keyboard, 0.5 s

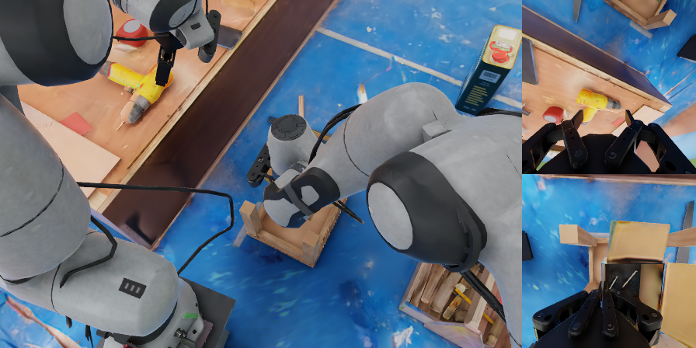R -6 978 412, 0 100 -2, 47 2 88, 3. L -298 702 650, -43 90 3, -7 0 -100, 86. Camera 1184, -8 89 46, 100 9 0

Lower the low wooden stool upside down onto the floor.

R> f81 s1 x3
